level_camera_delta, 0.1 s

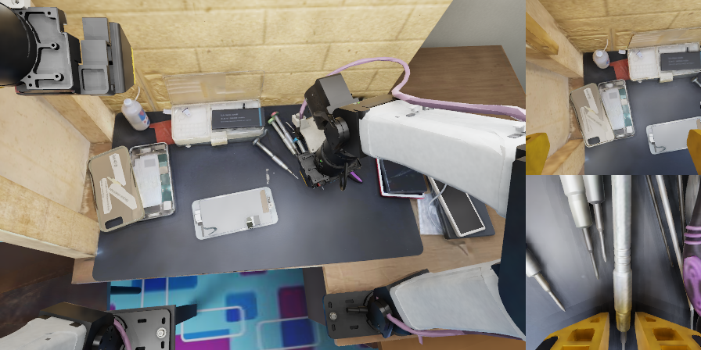R 134 558 224, -5 99 10, 91 0 41, 17. L -194 252 212, -4 87 49, 100 1 6, 94. Camera 570, 4 93 37, 100 -4 0

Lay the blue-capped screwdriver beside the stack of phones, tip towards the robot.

R497507506502500501494
